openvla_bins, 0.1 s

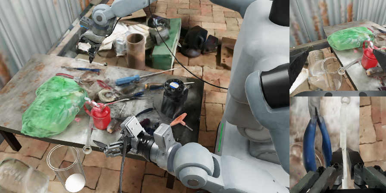R -282 -186 1305, -33 58 75, 26 -70 66, 9. L -121 100 751, -81 -21 55, 56 -57 60, 101. Camera 859, 0 -69 -72

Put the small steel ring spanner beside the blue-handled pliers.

127 129 130 128 128 128 0 128 128 128 128 128 128 255
